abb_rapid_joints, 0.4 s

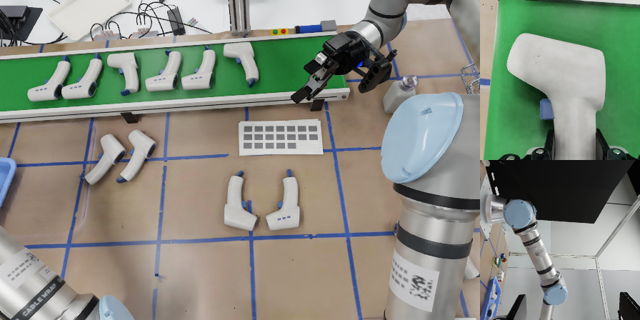R joints 84 -37 46 1 -48 78, 546 -114 318, -65 75 14, 2 -16 99, 88. L joints -44 -153 -33 -77 84 39, 749 905 96, 17 2 -98, 10 -100 0, 40. Camera 178 -13 815, 40 4 -91, -3 -100 -5
T_ROB_R: MoveAbsJ [84.3,-37.4,46.1,1.1,-47.9,77.6], vmax, fine, tool0;
T_ROB_R: g_MoveTo 87.6;
T_ROB_L: MoveAbsJ [-44.4,-152.7,-32.5,-76.7,83.7,39.5], vmax, fine, tool0;
T_ROB_L: g_MoveTo 39.6;

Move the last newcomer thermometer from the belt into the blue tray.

T_ROB_L: MoveAbsJ [-44.3,-152.0,-28.4,-81.6,83.6,39.6], vmax, fine, tool0;
T_ROB_L: g_MoveTo 0.0;
